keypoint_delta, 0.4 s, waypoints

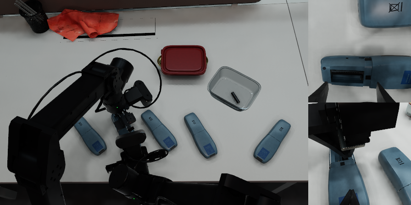R -128 833 278, -23 41 88, 97 0 25, 0. L -166 827 356, 0 100 0, 49 0 -87, 51. Camera 882, -7 90 44, 100 8 0

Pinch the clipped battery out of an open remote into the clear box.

R489527499505499502506499501 L492530506496501503504501497
